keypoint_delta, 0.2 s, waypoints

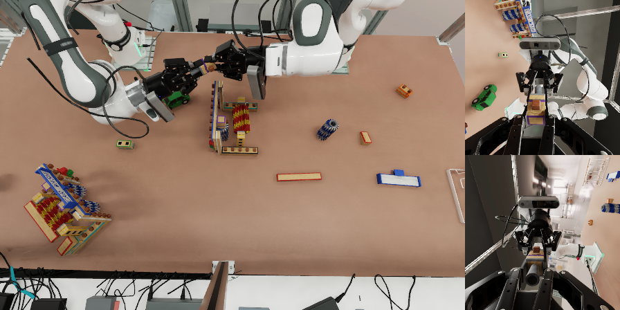R -94 535 458, 92 -19 35, 22 97 -5, 31. L -65 529 468, -96 24 15, -24 -97 5, 32. Camera 935, 0 95 32, 100 0 0

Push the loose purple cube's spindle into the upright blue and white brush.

R500500500496482501504517499 L500500500508531498493469501
